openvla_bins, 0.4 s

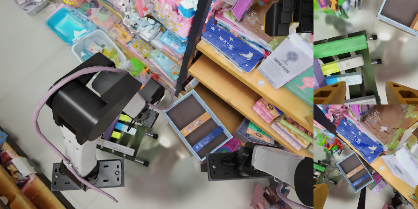R 289 -168 463, -1 -18 98, 100 -4 0, 94. L -45 39 839, 7 14 99, 86 49 -13, 43. Camera 704, 0 -28 -96

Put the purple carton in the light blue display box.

128 128 128 128 128 128 255 83 131 129 130 124 114 113
